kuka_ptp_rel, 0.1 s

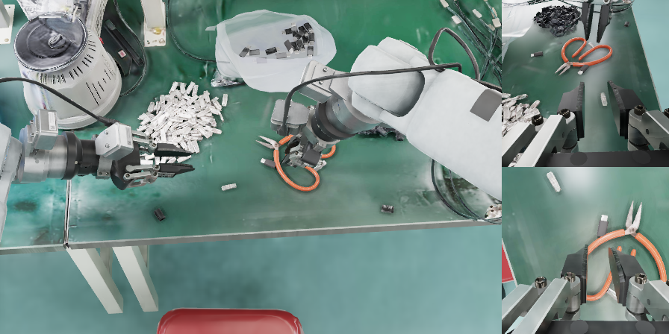R joints 41 61 -89 72 67 -37 -41, 611 -55 58, 15 34 -93, 95 -31 4, 21. L joints 13 -53 7 -64 -28 9 77, 595 102 91, 13 -89 -43, -99 -13 -2, 20. Camera 86 31 1068, 45 -2 -89, -5 -100 0

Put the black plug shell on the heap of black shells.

R: PTP_REL {A1 -0.28, A2 1.45, A3 -0.60, A4 -2.04, A5 -0.51, A6 0.32, A7 -1.75}
R: GRIP(21.2)
L: PTP_REL {A1 -1.42, A2 -0.90, A3 1.20, A4 2.18, A5 0.13, A6 -1.04, A7 1.22}
L: GRIP(19.8)
